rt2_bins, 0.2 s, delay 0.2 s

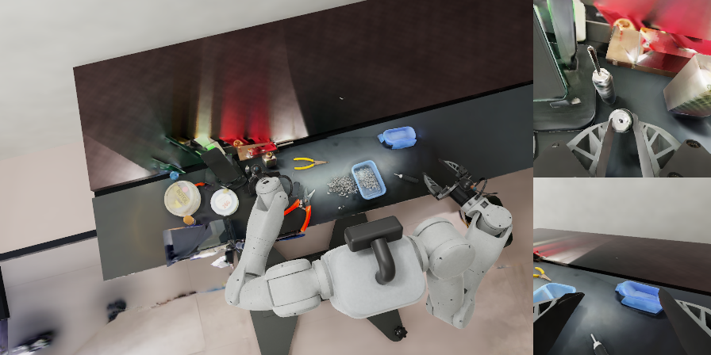R 255 -413 162, 90 34 -26, 35 -94 -2, 82. L 419 204 35, 53 13 -84, 24 -97 0, 20. Camera 47 249 1413, 25 -6 -97, -25 -97 0

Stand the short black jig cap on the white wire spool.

0 128 128 128 128 128 128 0 128 129 135 128 128 128 227
